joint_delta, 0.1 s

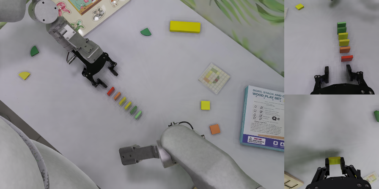R joints 83 39 -123 -118 -14 31 51, 299 -109 41, 17 5 -98, 55 82 14, 24. L joints -56 60 105 -83 -40 -19 -40, 315 156 22, -1 -78 -63, -100 2 0, 40. Camera 166 -95 1004, 17 14 -98, 63 -77 0

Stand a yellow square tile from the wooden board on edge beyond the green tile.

R484564543506567445461493
